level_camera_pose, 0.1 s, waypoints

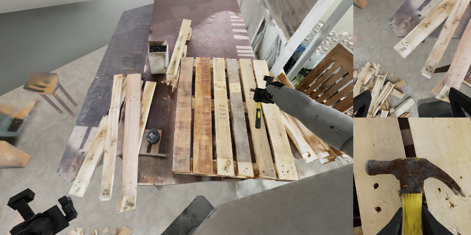R 461 788 580, 15 88 46, 96 -2 -27, 23. L -365 589 21, -31 82 48, 84 0 55, 90. Base. Head -42 60. Camera 913, 0 87 50, 100 0 0
R615697395515588546596498473023 L409647255469582548584500555090 B500500500 E500500

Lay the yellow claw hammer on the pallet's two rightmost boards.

R616698396515587546596498473000 L409647255468582547584501555089
